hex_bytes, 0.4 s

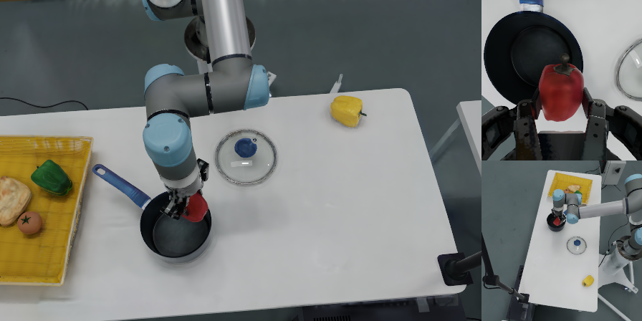R -132 871 323, 0 100 0, 53 0 85, 53. Camera 1020, -2 90 44, 100 2 0

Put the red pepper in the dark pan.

88264084E8097FA819D77
